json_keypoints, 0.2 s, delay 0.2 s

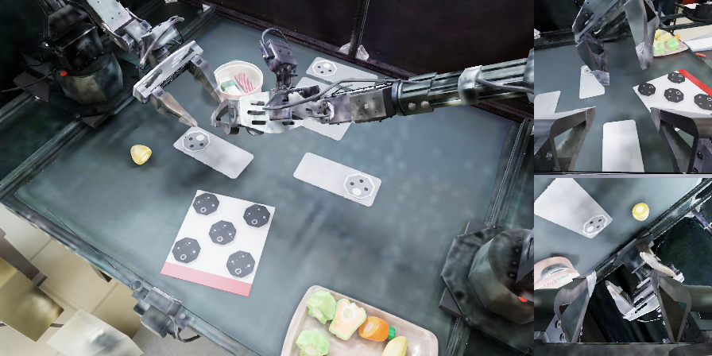R -23 61 154, -1 86 -52, -77 32 55, 62. L -17 121 142, -8 -88 -46, -99 13 -9, 62. Camera -434 -263 683, 51 31 -81, 52 -86 0
{"right": {"points": [-22.0, -42.1, 216.3, 8.4, 47.6, 131.9, -55.0, 73.9, 176.9]}, "left": {"points": [-8.2, 226.8, 197.4, -57.8, 126.1, 138.5, 23.2, 115.5, 145.5]}}

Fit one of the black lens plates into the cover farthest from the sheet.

{"right": {"points": [-9.8, -46.5, 216.9, 2.0, 49.2, 143.9, -21.7, 59.4, 159.7]}, "left": {"points": [-9.6, 220.1, 202.2, -60.6, 123.9, 138.6, 16.3, 114.3, 138.6]}}
